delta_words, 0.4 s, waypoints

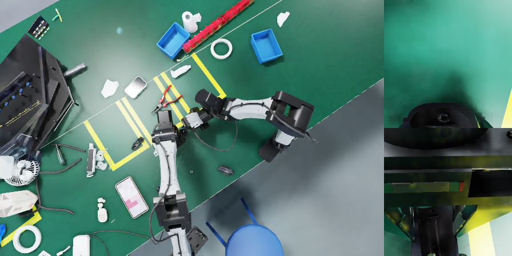R -14 964 143, -73 55 -41, -52 -7 85, 12. L -53 1011 110, 17 98 12, -56 0 83, 34. Camera 1025, 1 99 15, 100 -1 0

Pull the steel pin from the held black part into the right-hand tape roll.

R left 6 down 16 near 9 tipnear 1 ccw 1 tipright 2 close 1 L right 0 close 3
